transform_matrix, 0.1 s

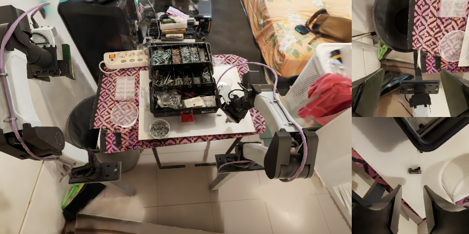R 187 -289 50, 24 34 -91, 79 -61 -2, 33. L 269 352 287, 46 -1 -89, -1 -100 1, 87. Camera -199 -20 836, 46 -3 -89, -7 -100 -1
right matrix: 0.561 0.792 0.242 0.187 0.716 -0.611 0.339 -0.289 0.416 -0.017 -0.909 0.050; gripper: 0.033
left matrix: 0.887 -0.007 0.462 0.269 -0.003 -1.000 -0.010 0.352 0.462 0.007 -0.887 0.287; gripper: 0.087

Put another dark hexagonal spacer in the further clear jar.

right matrix: 0.563 0.789 0.246 0.193 0.714 -0.615 0.335 -0.287 0.415 -0.013 -0.910 0.031; gripper: 0.034
